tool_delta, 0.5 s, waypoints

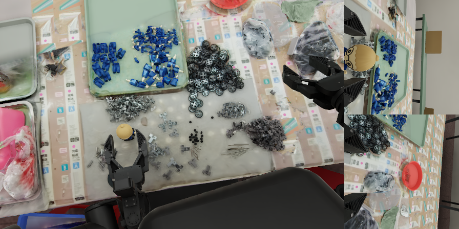R 330 631 280, -26 62 74, 94 -1 34, 72. L -143 772 119, -20 19 96, 98 -2 21, 75. Camera 853, 0 97 22, 100 0 0

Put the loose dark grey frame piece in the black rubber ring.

R465498528477489528480 L537495471500500500503
